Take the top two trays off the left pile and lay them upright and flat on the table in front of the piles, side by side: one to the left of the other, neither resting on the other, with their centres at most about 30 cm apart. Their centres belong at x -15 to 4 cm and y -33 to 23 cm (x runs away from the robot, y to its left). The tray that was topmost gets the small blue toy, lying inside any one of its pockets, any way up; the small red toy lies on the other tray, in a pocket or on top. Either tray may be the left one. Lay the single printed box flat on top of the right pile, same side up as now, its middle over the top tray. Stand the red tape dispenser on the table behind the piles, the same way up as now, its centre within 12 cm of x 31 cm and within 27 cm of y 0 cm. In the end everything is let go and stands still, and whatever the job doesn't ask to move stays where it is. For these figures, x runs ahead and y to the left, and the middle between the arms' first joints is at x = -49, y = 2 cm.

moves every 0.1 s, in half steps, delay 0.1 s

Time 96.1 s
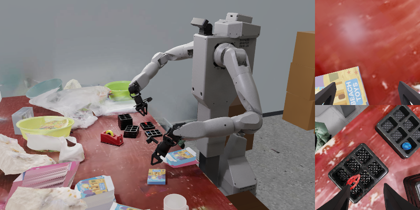C520 R475705758540588476457495410043e509622857 L493714602451586517531499595080e626661617

R480478584498548493505 L507476403493500489500e478448449
R481472599497556490505 L499478455
R476476619498558493500 L498494495
R475476623498558493500 L500512519
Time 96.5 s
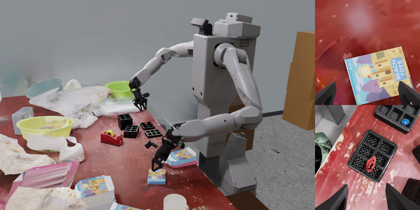C520 R471701774534585461430495429049e518614870 L495709582457590512530502595080e622651607

R479476624499558491500 L502510513
R477474623499554491500
R477472623498548493500
R479478601499536496500
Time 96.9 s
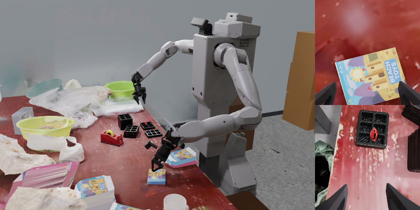C520 R466696795522582447408499460049e531603882 L495712585458590514531500595080e621652608

R483484583501526498500
R491492543501514498500
R497496514 Le500492494
Le500492494
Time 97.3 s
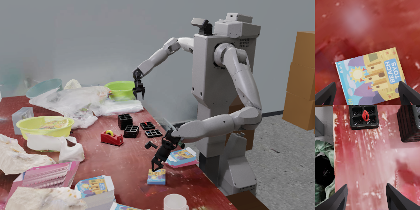C520 R462693809514582445403500475049e538596887 L495712585458590514531500595080e622652608

hold
L499498496
L499498496
L499498496
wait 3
